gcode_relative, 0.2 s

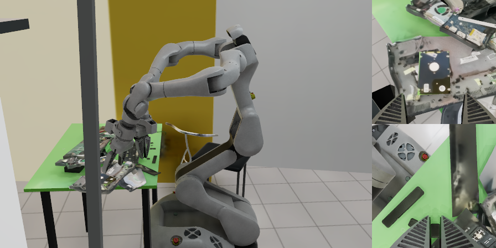R 308 150 35, 0 0 -100, 73 68 0, 14. L 422 395 99, 36 -23 -91, -57 -82 -2, 87. Base. Camera 145 1843 822, -3 -94 -34, -100 3 0

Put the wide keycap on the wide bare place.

T1 G91 G1 X0.7 Y0.0 Z1.1 A0.0 B0.0 C0.0 S11.1
T2 G91 G1 X0.0 Y0.0 Z0.0 A0.0 B0.0 C0.0 S87.5
